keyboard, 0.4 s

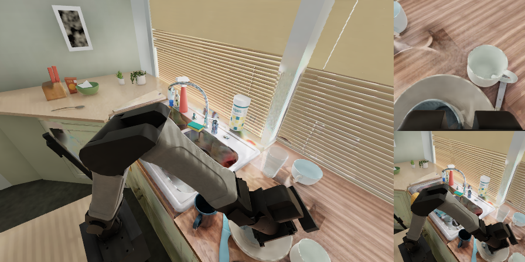R 229 510 198, 69 72 11, 8 7 -99, 7. Camera 611, 3 59 80, 100 -5 0

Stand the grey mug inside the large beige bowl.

> f1 x7
